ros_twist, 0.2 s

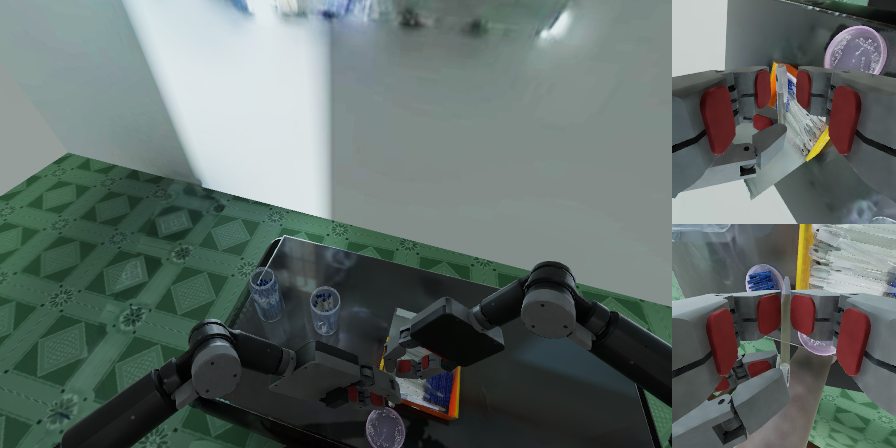R 340 -136 136, -4 48 -88, -30 -84 -45, 9. L 270 -117 163, -3 -77 -64, -7 64 -76, 32. Base. Camera 81 0 927, 67 0 -74, 1 -100 1

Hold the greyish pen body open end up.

right_twist: {linear: {x: 0.000, y: 0.000, z: 0.000}, angular: {x: 0.00, y: 0.00, z: 0.00}}
right_gripper: {position: 0.008}
left_twist: {linear: {x: 0.010, y: -0.017, z: -0.001}, angular: {x: -0.02, y: -0.03, z: 0.01}}
left_gripper: {position: 0.034}
cmd_vel: {linear: {x: 0.000, y: 0.000}, angular: {z: 0.00}}
